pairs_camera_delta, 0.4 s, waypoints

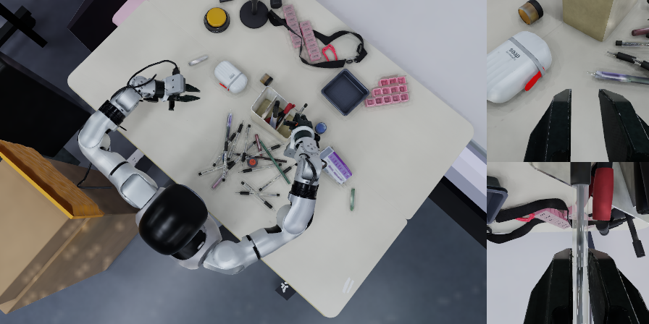R 159 -133 1187, 0 -65 76, -96 -20 -17, 8. L -138 -199 1225, 87 5 50, 1 99 -11, 17. Camera 1328, -1 -11 -99

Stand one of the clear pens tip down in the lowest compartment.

R: position x=-2 y=+11 z=+41 rotation rx=+1.0 ry=+0.6 rz=-0.6 grip=-8 | L: position x=+0 y=+0 z=+0 rotation rx=+0.0 ry=+0.0 rz=-0.1 grip=-1
